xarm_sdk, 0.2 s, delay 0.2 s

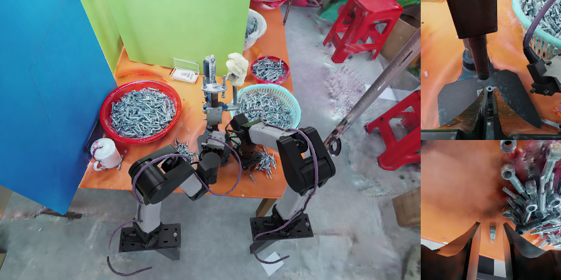R 224 -145 21, 1 3 -100, 44 -90 -3, 24. L 328 -24 94, 97 -22 -8, -22 -97 -5, 5. Camera -154 24 894, 52 -3 -85, -7 -100 -1
right.set_servo_cartesian([223.9, -145.4, 20.9, -178.5, -1.4, 26.1])
right.set_gripper_position(236)
left.set_servo_cartesian([328.5, -23.9, 94.3, -147.3, -84.7, -45.4])
left.set_gripper_position(53)

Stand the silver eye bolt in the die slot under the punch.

right.set_servo_cartesian([209.6, -153.0, 25.5, -180.1, 3.6, 25.5])
right.set_gripper_position(234)
left.set_servo_cartesian([327.1, -24.3, 90.4, -160.2, -84.4, -32.5])
left.set_gripper_position(0)
